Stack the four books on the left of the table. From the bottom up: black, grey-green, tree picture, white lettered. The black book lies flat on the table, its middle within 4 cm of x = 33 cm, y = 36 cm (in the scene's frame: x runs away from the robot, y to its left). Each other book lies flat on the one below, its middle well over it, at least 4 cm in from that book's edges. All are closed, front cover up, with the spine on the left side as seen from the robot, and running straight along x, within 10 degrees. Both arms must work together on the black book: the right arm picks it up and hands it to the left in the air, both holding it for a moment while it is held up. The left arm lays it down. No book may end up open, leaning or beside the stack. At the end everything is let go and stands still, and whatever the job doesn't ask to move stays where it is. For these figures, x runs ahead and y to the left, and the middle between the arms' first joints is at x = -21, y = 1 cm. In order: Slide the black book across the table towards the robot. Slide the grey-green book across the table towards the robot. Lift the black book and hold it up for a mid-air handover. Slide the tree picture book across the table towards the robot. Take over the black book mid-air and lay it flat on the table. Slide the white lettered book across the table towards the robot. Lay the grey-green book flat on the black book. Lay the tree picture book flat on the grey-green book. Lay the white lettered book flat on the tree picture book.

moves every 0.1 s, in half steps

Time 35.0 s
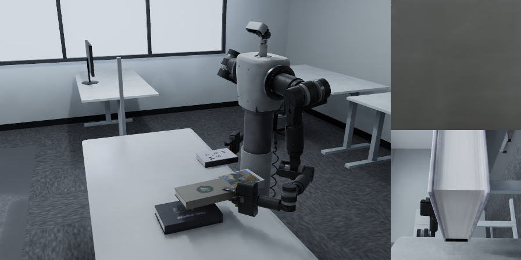C520 R549729783453500412501600500079e630662821 L526703598417511555494401511036e626697635

L391496471481504495490e410502456
L406502476481504495490
L424510481480502497490
L454514492485502499490
L477514498490502498490
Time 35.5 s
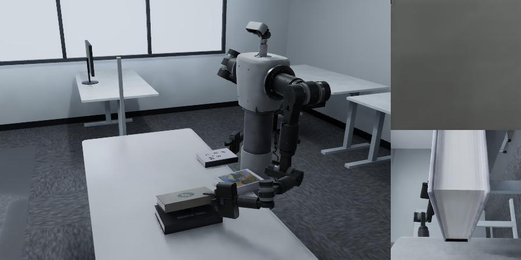C520 R549729783453500412501600500079e630662821 L507707594419524554489404526036e611697627

L492514499494500498490
L497508501
L499504502
hold
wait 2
L500504500491504495514
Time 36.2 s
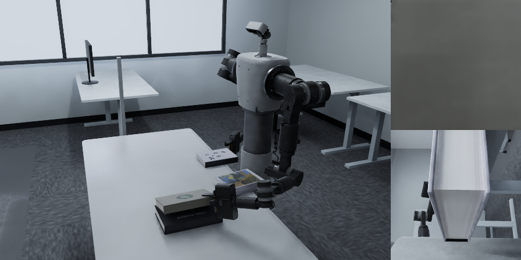C520 R549729783453500412501600500079e630662821 L506708593420526553489405529038e611697626

L502506501486506493509
L505506498477510487522
L508508495471516481515
L513502488474516484516
L516498480480514486512e485494465
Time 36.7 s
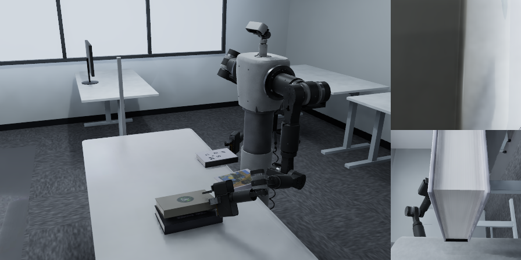C520 R549729783453500412501600500079e630662821 L509711592431548554481416550073e611697618

L518498473488508491506e482494472
L516494468495504496500
L521494461499504496500
L522488457503502499500
L521482454506500502500
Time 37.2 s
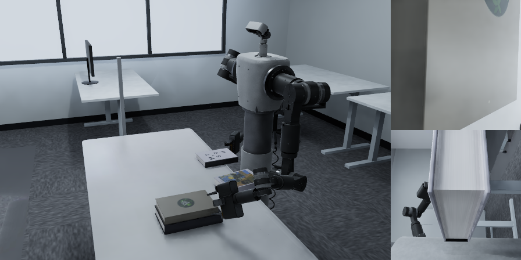C520 R549729783453500412501600500079e630662821 L514708583435551557481417552077e610695609

L519480454509500503500e484490469
L514482462508500503500e480490478
L505484474506500502500
L503492486
L500498494
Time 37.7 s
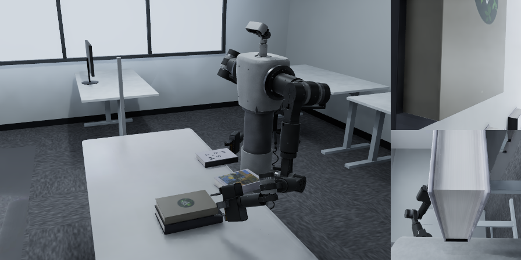C520 R549729783453500412501600500079e630662821 L517705577435547560482414548077e608693604

hold
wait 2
L509502510504498501500
L519502518505498504500
L541506539511498506500
L559506555514496507500
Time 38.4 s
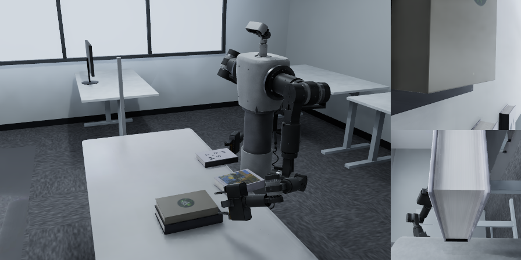C520 R549729783453500412501600500079e630662821 L523705582432540561485411543077e612695612

L576510571517494511500e539518602
L589510582521492512500e540514619
L588510585523492513500
L590512586523494513500
L592512585522492510500
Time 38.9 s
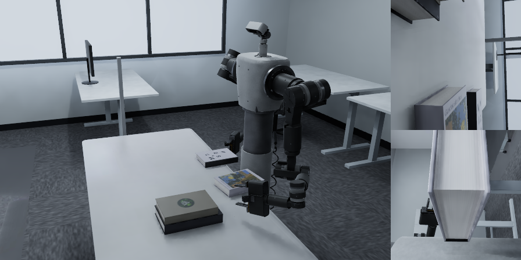C520 R549729783453500412501600500079e630662821 L545706603425519563496403525077e624697639

L592512585520492509500
L590512586520492509500
L589514588519490507500
L587518589516488504500
L582520592516488504500
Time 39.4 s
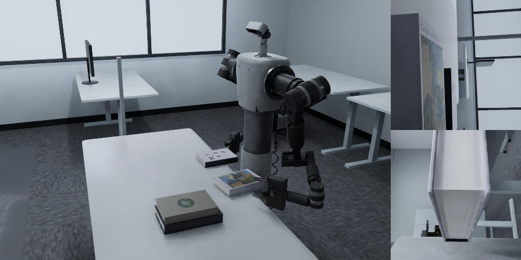C520 R549729783453500412501600500079e630662821 L568709626419503558503401510077e639689666

L575528593515488501500
L570538594511486498500
L561546595510486497500
L564556600510488495500
L562554593509492493500e613428524
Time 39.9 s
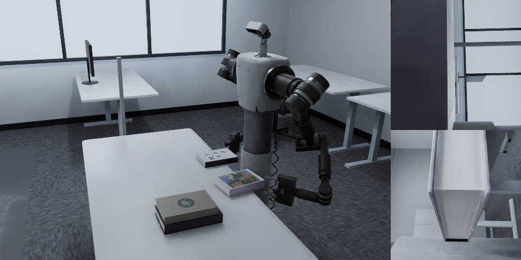C520 R549729783453500412501600500079e630662821 L584720650412499548503400504077e660673683

L548548577508492495500e578446514
L535534555506494496500
L522522534506496496500
L508510514e524490494
L503502503e521494489
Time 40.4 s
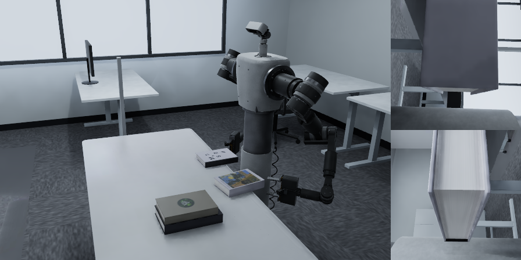C520 R549729783453500412501600500079e630662821 L590727660410500544500400500077e670666685

L505500504
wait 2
L495500502
L489500507
L476500513e524494487
L464498517e529492485
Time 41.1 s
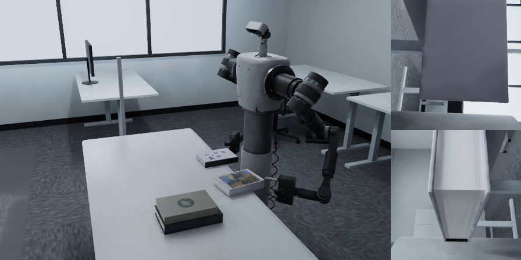C520 R549729783453500412501600500079e630662821 L586728662410500543500400499077e672665684

L460496528
L447498529
L448498526499500502489e506500496
L456496520499500502489e521500484
L478496520
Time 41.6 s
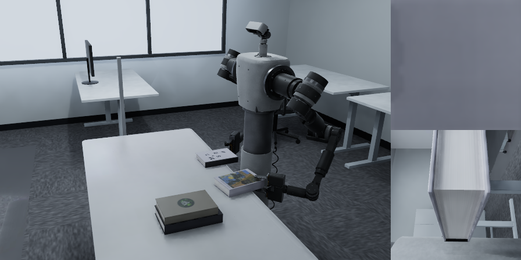C520 R549729783453500412501600500079e630662821 L574727668410500544500400500068e674665683

L485498512
L492500504500500500460e519498483
L496500501500500500460e522498480
L503500503500502500460
L502500501500500500460
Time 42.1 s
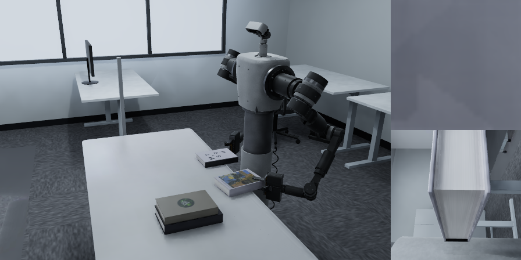C520 R549729783453500412501600500079e630662821 L573727669410500544500400500045e676665681

L500500500500500500460
L500500500500500500460
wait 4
L500492500
L500486500
L500472487503502503490e540494459
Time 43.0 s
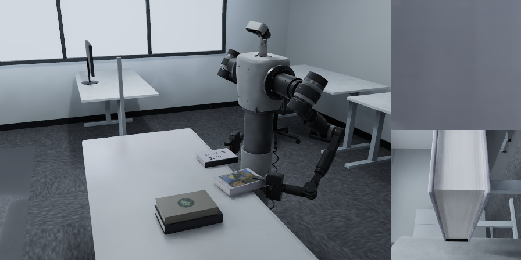C520 R549729783453500412501600500079e630662821 L572725668410500543500400499045e677665680

L501458475504506506490e554498434
L505448457507514509490
L498440435508514514490
L487444419506516513490e518534387
L479450411506516513490e507540377
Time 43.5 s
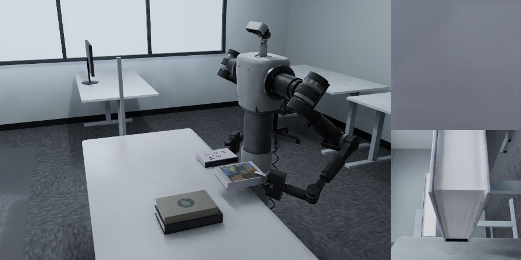C520 R549729783453500412501600500079e630662821 L571711652416487552509401489045e685669658

L466460411501516509490
L452468410499516504490
L440472414496512501490
L430480417490510498490e449544418
L424482421488508498490e442542426
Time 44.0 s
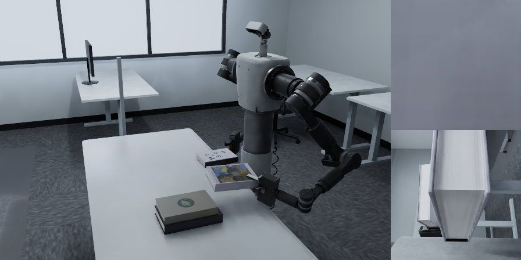C520 R549729783453500412501600500079e630662821 L557704630422488562507401490045e677680632

L416482422489502496490
L413480428489502494490
L414480432488500493490
L411478434485498495490e432524437
L410476437485498495490e425524443
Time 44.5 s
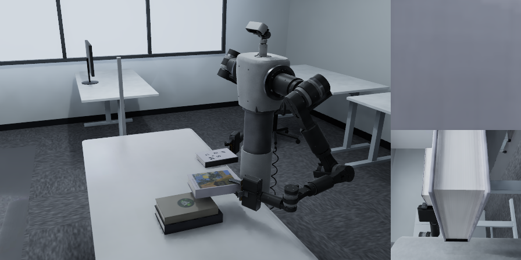C520 R549729783453500412501600500079e630662821 L534700611422501562499400500045e661687613

L406474438482496496490
L405476440481496495490
L407478447479496494490
L407482451476496496490e421506448
L426490464478498496490e431506466
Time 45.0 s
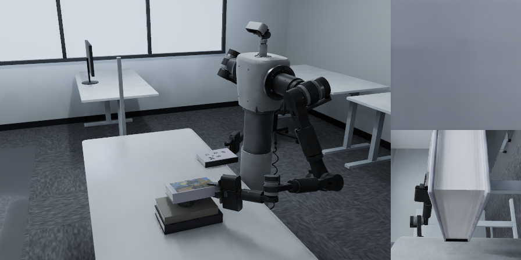C520 R549729783453500412501600500079e630662821 L510697596420518557491402519045e644689598

L439496474482496498490
L464506487486498497490
L484510498491500497490
L493510502
L497506501
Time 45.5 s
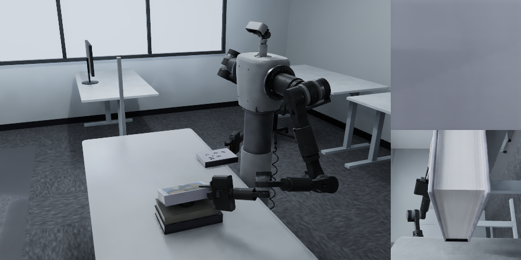C520 R549729783453500412501600500079e630662821 L503699594419525553489405528045e638689594

hold
hold
hold
hold
R498500493 L502502501492504497514
R494500487 L502504501488508493509
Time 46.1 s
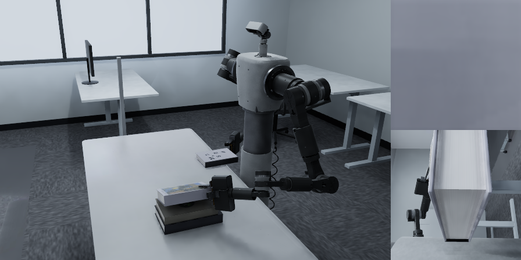C520 R549729782453500412501600500079e630662820 L503699594420528554488406532053e637689592

R486498476 L506506496481512487518
R481498465 L510506491476516485510
R474498454e498500495 L515502482480516486512
R471498447e499500497 L518500475485512488508e485478458
R476496449500500500476 L518500468492508493505e492486476
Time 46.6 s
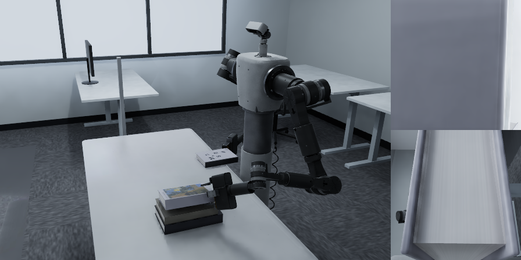C520 R543729771453501412501600500072e629663818 L507700591432546557482414548076e635683580

R477496458500500500476 L517496466497504497500
R484498473498500499491e497502508 L521492461501502498500
R489498483e500500523 L521488459503502499500
R499500491500498500460 L518484456504502499500
R501500498499500502460 L516480457508500503500e492496493
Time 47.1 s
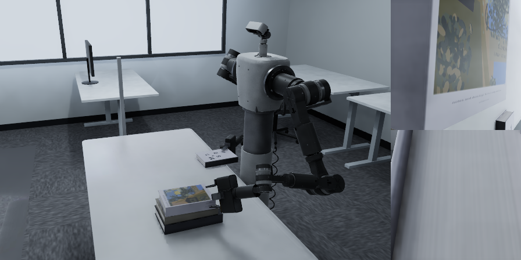C520 R540729765453500412501600499037e629663818 L512697581434545561483413546078e635679575

R500500500500500500461 L510484466506500502500e493502502
R498500499500500500466e502496529 L506488477506500502500
R500500500500500500466e503496527 L502494488
R504500499500498500466
hold
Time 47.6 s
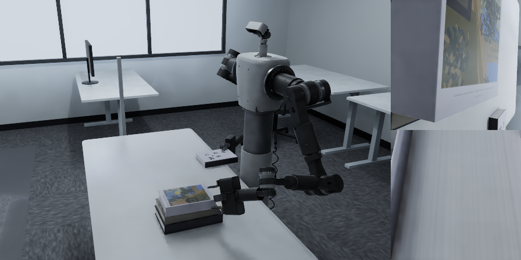C520 R540729765453500412501600499035e629663821 L514695577434542562484411543078e634679575

hold
hold
hold
hold
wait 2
R500492500 L494488504
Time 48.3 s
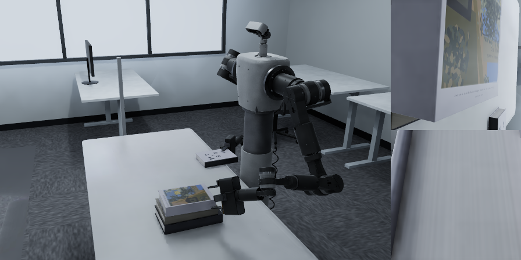C520 R540728765453500412501600499035e629663821 L514695577434542562484411543078e634679575

R498484499 L487478506502500501500
R493466491 L472462518505500504500
R485452482e517476511 L461450531507500505500
R470438466e513480511 L445446550511500506500
R460430451499496502490 L434444565514500507500e438526529
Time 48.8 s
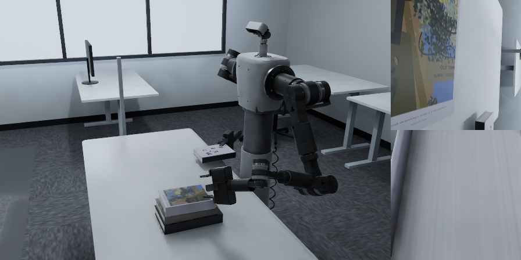C520 R535717760453501412501600500035e631660823 L504684584432536564486408537078e627680575

R445434441 L431456579514502507500e431534543
R432444435497496503490 L425468590516502508500
R424454429494496504490e460548498 L427480595516502508500
R415462429496496505490e446560502 L428484597516502508500
R416468427496492505490 L429488600517504506500e431530573
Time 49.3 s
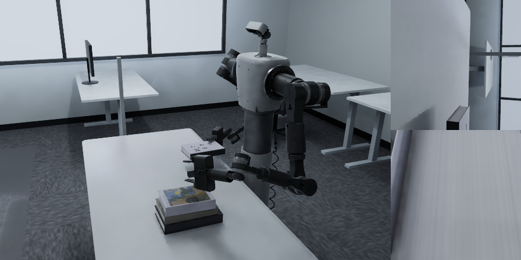C520 R516706742456498410500600498035e623669820 L485678608431522569493403524078e611688588

R413470428497494503490 L430492598518504504500e428528580
R410468431499494504490 L426490598519502507500
R408464430499494504490e414566492 L428490599519502507500
R410462433499494502490e407562494 L432492599518502504500
R414460432502492501490 L432494599518502504500
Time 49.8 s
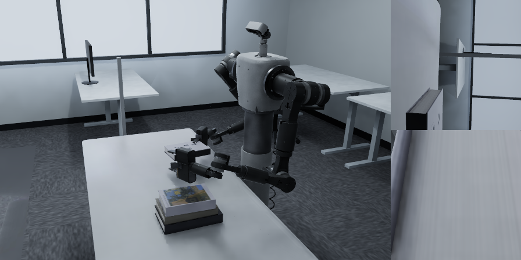C520 R493699724462498408501600498035e602685816 L466677633432508573497400508078e595692606

R411458434501494503490 L441494587515504505500e443502575
R409454435501494503490 L447494574511504504500e450498567
R410454433501494503490 L462492552510500502500
R409452435501494504490 L478494532506500502500
R411452435499494502490e383524466 L490498516
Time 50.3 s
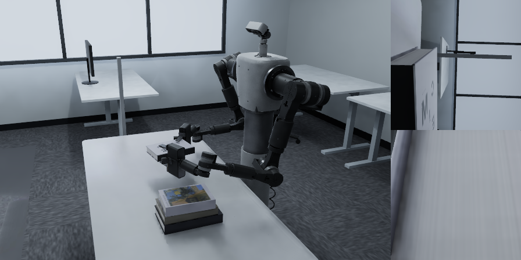C520 R470689706467500406501600500035e574695807 L456676647433500574500400501078e585692618

R409450435499494502490e381516465 L498498506
R411452434499494502490 Le504500482
R411450434499496502490 Le505500481
R423456442499496502490
R433458450499494504490
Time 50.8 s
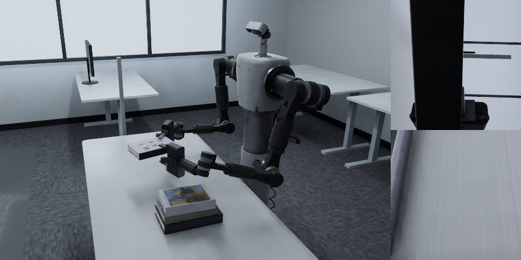C520 R449679690471500404501600500035e547696796 L455676647433500574501400501078e586692617

R453472466e431490485
R470480478e454494498
R486490491
R495496496 Le502500488
Le502500488
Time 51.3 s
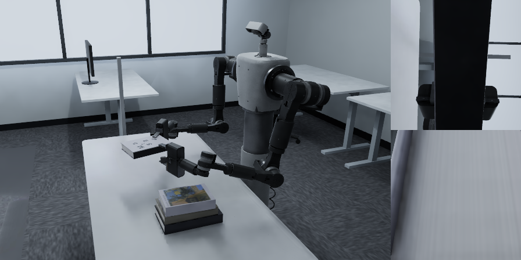C520 R443676686473500404500600500035e538694794 L455676648433500574501400501078e586692616

hold
hold
hold
L493500506
L488500510
L477500521
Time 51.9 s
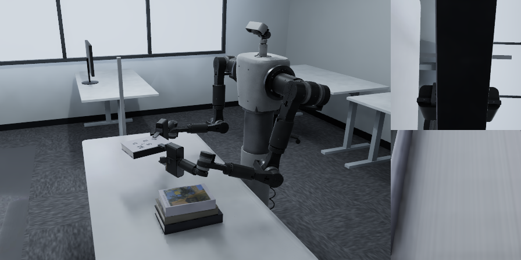C520 R443676686473500404500600500035e538694794 L454676649433500574500400501078e584691616

L467498533
L459498542
L452498549
L456496546502500501478
L462496539502500501478e470486495
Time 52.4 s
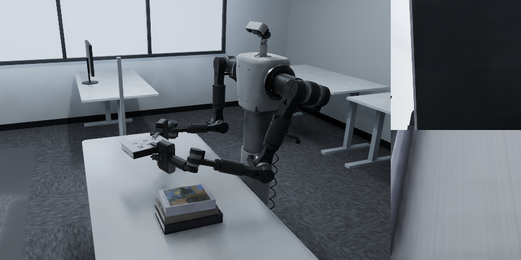C520 R443676686473500404500600500035e538694794 L443676660432499574500400500061e576688621

L475498527500502500492e481488482
L486502516
L491498507500500500460
L497500501500500500460
L500500500500500500461
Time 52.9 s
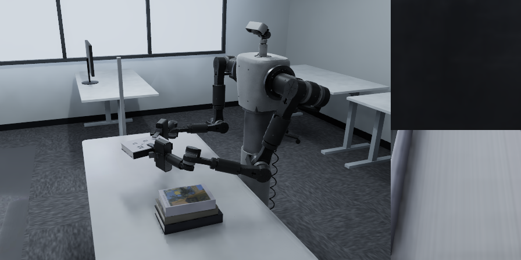C520 R443676686473500404500600500035e538694794 L440676663433500574500400500035e573687620

L500500500500500500466
L500500500500500500466
L500500500500500500466
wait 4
R500500500500500500522
R500500500501500498522
R500500500500500500514
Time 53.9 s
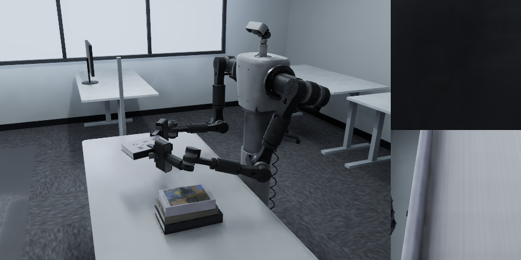C520 R443676686473500404501600500056e538694794 L440677663433500574499400500035e573687620

hold
hold
hold
R502500511500500500524 L503500491
R507500522500500500524 L506500483
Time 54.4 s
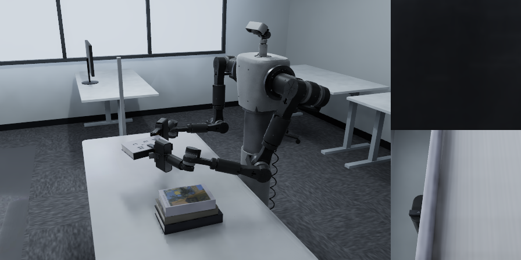C520 R444675687473499404500600499075e539695795 L440677662433500574500400500035e574687618

R512502543500500500508 L514500462
R519502560 L522500446e520502456
R518504566 L536502426498502499490e526502446
R518506568 L549504412498506499490
R514506550 L557500404498506499490
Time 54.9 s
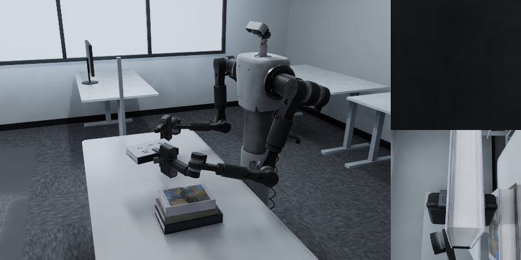C520 R448675702473499404500600499080e543697805 L449676645436500577500400500035e579687607

R510506531 L562500401497508497490
R505502515 L565502398497508497490
R501502504 L565502398494508498490e529492451
L565506398492508497490e524488451
L562504399492508497490
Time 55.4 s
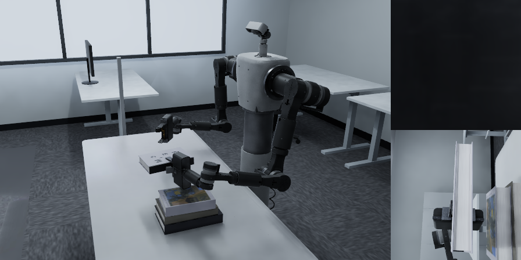C520 R449675705473499404500600499080e545698808 L468676620444504583497400504035e587684592

L565510398489508494490
L565512398486508493490
L564520400481508493490
L561528403479508492490e517472449
L548534422481506493490e510478466
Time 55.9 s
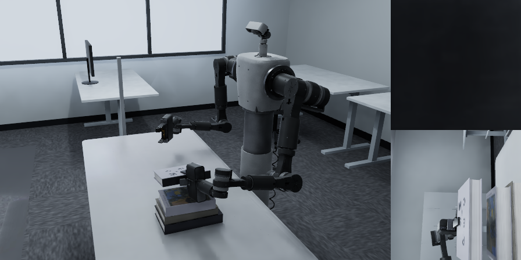C520 R449675705473499404500600499080e545698808 L485682596452521585493402519035e593677576

L535532440483504494490
L521530465488502493490
L508524484491500497490
L503516497494500498490
Re494500511 L502510501
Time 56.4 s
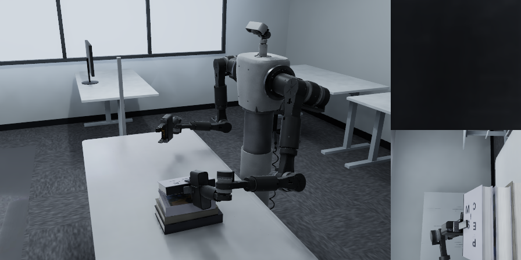C520 R449675705473499404500600499080e545698808 L489688589454530584489405528035e595675572

Re494500511 L500506500
hold
hold
hold
L500500500492500497514
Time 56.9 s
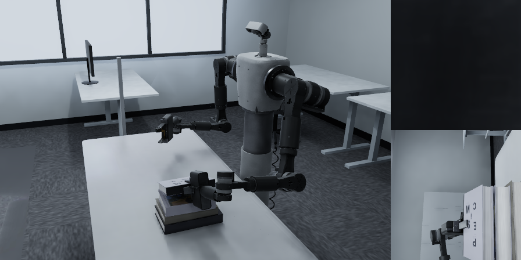C520 R449676705473499404500600499080e544698809 L489689589454531583489405530037e595674571

L500502500487500495508
L503502499477500492520
L504502495470500489513
L507500488471502492518
L506500483475502493514
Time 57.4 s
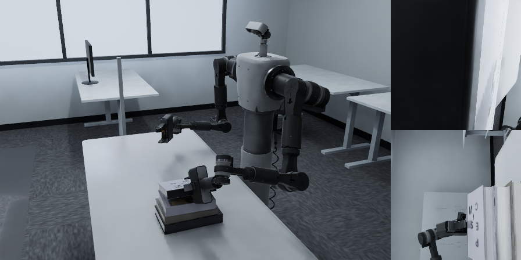C520 R449676705473499404500600499080e544698809 L490690587458552574481415550071e597672567

L509498476485500495507
L511496470494500498500
L512498466
L513498464e499494496
L513492460e498492495
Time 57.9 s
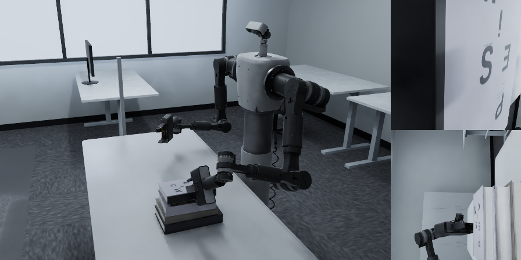C520 R449676705473499404500600499080e544698809 L493689579459557571480418554076e598668564

L513484460504500501500
L513480460508500503500
L513480460509498503500
L509486469508498503500
L506490479506500502500
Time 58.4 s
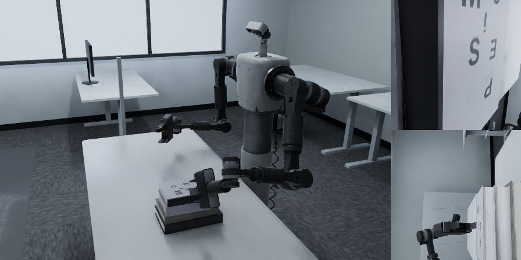C520 R449676705473499404500600499080e544698809 L496685571458551575482414548076e598666561

L502494490
hold
hold
hold
hold
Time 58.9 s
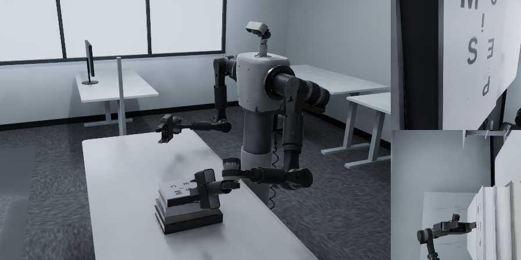C520 R449676705473499404500600499080e544698809 L496684570458550575483414548076e597665560

hold
hold
hold
hold
hold
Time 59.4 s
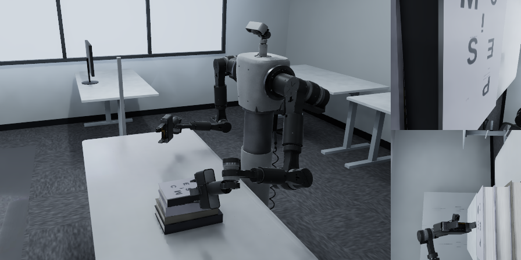C520 R449676705473499404500600499080e544698809 L496684570458550575483414548076e597665560

hold
hold
hold
hold
hold
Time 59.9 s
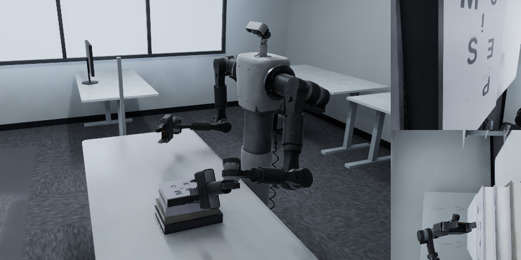C520 R449676705473499404500600499079e544698809 L496684570458550575483414548076e597665560

done
